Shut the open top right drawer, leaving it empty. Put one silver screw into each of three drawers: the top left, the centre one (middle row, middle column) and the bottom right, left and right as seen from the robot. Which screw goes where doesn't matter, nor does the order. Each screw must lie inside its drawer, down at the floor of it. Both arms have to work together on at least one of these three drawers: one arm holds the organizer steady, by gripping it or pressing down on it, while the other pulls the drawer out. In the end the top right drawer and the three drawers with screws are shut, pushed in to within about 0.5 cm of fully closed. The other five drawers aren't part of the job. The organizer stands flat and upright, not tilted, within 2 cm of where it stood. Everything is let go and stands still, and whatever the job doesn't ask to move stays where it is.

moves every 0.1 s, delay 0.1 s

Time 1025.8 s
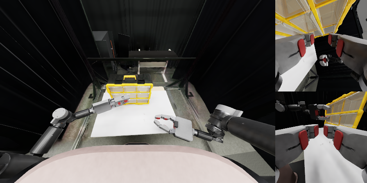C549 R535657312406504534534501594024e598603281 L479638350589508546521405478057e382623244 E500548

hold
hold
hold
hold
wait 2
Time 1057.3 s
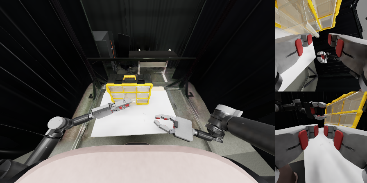C549 R535657312406504534534501594024e598603281 L484636339589508546520405478059e384625232 E500548

L500500498
hold
L500499498
L500499498
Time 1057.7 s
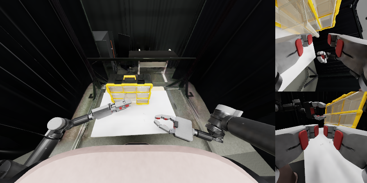C549 R535657312406504534534501594024e598603281 L484636338589508546520405477060e384625231 E500548

L500500497
L500500497
L500500498
L500500498
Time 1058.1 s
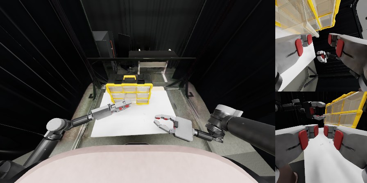C549 R535657312406504534534501594024e598603281 L484636337589508546520405477060e384625230 E500548

L500499497
L500500497
L500500498
hold
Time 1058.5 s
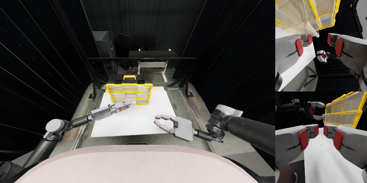C549 R535657312406504534534501594024e598603281 L484636336589508546520405478060e384625229 E500548

hold
hold
hold
hold
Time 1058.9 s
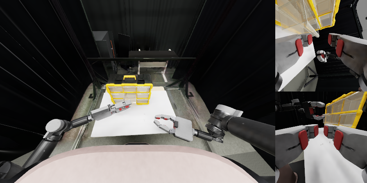C549 R535657312406504534534501594024e598603281 L484636336589508546520405478061e384625229 E500548

hold
hold
hold
hold
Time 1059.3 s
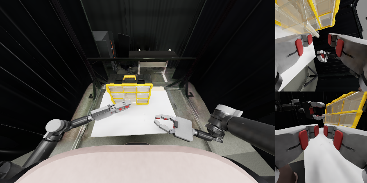C549 R535657312406504534534501594024e598603281 L484636336589508546520405478060e384625229 E500548

hold
hold
hold
hold
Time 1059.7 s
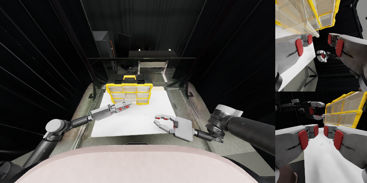C549 R535657312406504534534501594024e598603281 L484636336589508546520405478060e384625229 E500548

hold
hold
hold
hold
hold
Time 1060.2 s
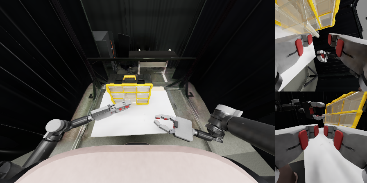C549 R535657312406504534534501594024e598603281 L484636336589508546520405478060e384625229 E500548

hold
hold
hold
hold
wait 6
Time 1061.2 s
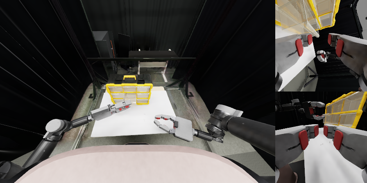C549 R535657312406504534534501594024e598603281 L484636336589508546520405478060e384625229 E500548

hold
hold
hold
hold
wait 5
